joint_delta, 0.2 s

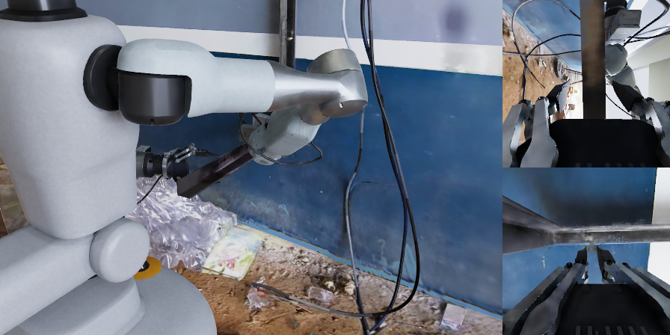R joints 23 58 -92 87 20 -32 45, 715 -50 514, 94 33 -1, 1 0 100, 17. L joints 162 44 -69 -111 -157 -18 52, 361 -41 448, 44 -90 0, 0 0 100, 75. Camera -478 -712 955, 75 50 -42, 56 -83 0

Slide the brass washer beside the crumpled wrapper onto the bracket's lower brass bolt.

R497509500489502503500496 L501500500501500500502475
